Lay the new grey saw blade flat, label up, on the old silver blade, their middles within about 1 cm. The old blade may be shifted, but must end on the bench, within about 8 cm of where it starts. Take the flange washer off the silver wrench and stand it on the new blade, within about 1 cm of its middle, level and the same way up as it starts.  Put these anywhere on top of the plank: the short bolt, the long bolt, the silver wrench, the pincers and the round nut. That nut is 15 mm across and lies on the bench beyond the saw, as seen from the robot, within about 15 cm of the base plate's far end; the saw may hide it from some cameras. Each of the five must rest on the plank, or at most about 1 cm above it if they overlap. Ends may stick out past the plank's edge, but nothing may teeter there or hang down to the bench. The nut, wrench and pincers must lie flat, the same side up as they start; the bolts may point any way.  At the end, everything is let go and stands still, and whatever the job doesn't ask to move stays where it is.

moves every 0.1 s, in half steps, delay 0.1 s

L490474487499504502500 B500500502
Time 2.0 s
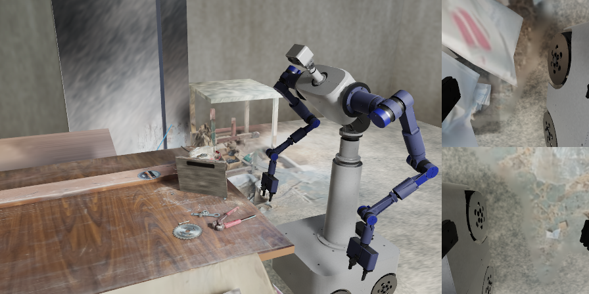C520 R573800830487599494465501594082e647677865 L656801638487599496462499593082e732674662

R497500497 L482448471500508504500
R497500497 L476426458500510506500
L472412452499512508500
L468408450499512508500
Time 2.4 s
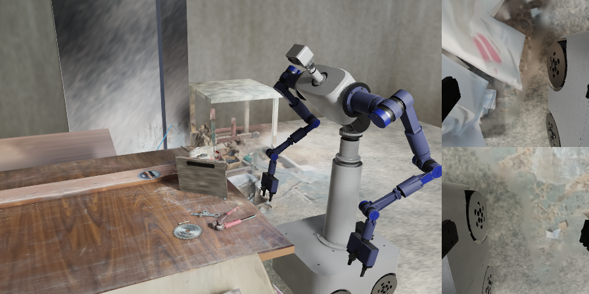C520 R573800830487599494465501594082e647677865 L649783628480598497469497595082e737671654

L469408449500512506500
L469408449500512506500
L469406449499512508500
L469406449499514508500
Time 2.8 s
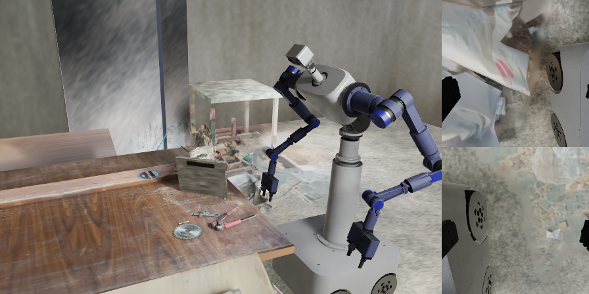C520 R573800830487599494465501594082e647677865 L642763618474597499478495597082e742666642

L467406448499514508500
L467406448499512508500
L467408450499512508500
L467406448499512508500
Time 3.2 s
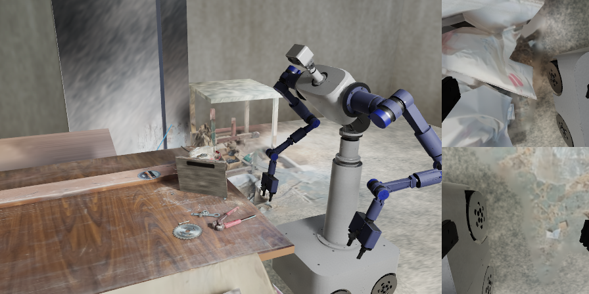C520 R573800830487599494465501594082e647677865 L637746610469595501486494599082e743662629

L467406448499512508500
L467406448497514507500
L467406448497514507500
L465406447499512508500
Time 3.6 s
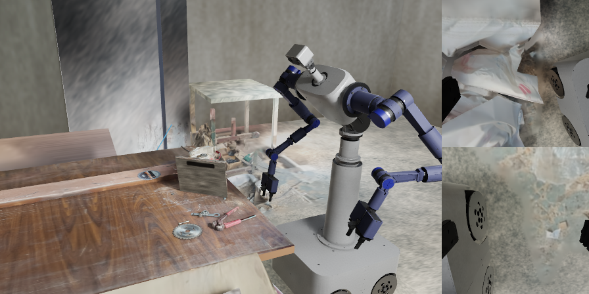C520 R573800830487599494465501594082e647677865 L630726599463593504495494600082e742656614

L465404447499512508500
L467404450499512508500
L467406450499512508500
L466406447499512508500
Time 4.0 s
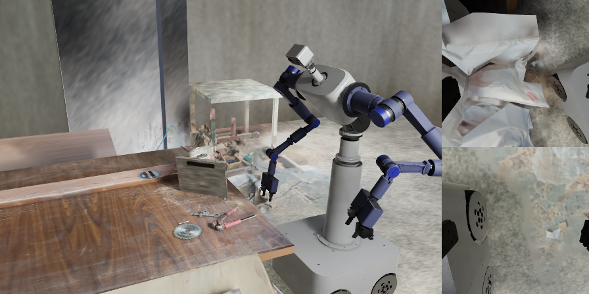C520 R573800830487599494465501594082e647677865 L622706589457590508504494600082e739649600

L466404447498512510500
L466402447498512510500
L467404448497512507500
L465404449497512507500
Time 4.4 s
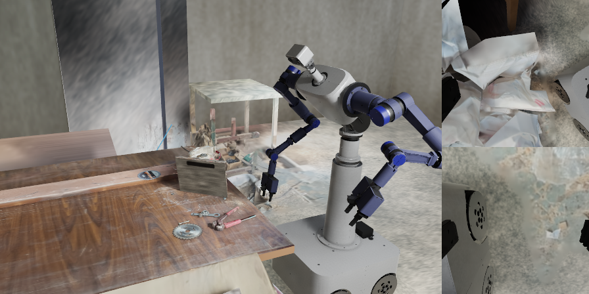C520 R573800830487599494465501594082e647677865 L615686579452587511514495599082e734641588

L465402449499512508500
L466402447499512508500
L466402447498512510500
L466400447498512510500
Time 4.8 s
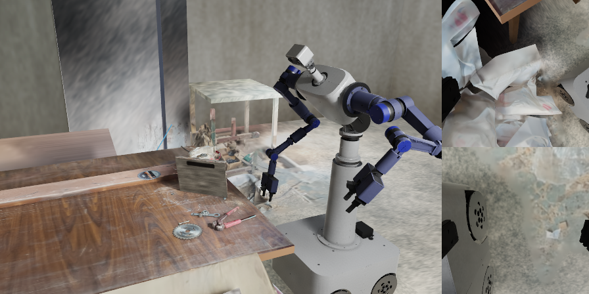C520 R573800830487599494465501594082e647677865 L607666568447584516523496597082e727630576

L467400448499512508500
L467400448499512508500
L467400448498510510500
L472410452496508509500
